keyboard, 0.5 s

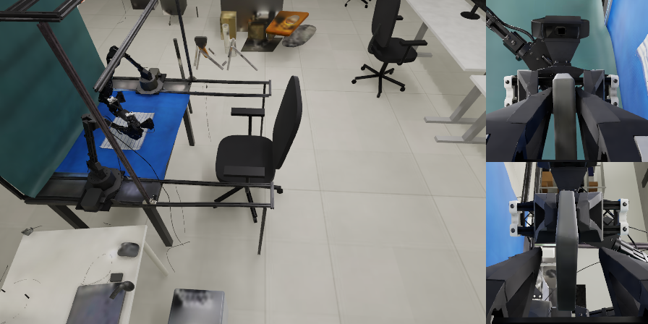R -798 1171 1357, 82 0 -57, 0 -100 0, 42. L -737 1175 1323, -43 1 90, 0 100 -2, 14. Camera 1326, 0 78 62, 100 0 0

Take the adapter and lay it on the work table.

R> f1 x42 L> a1 f1 x14
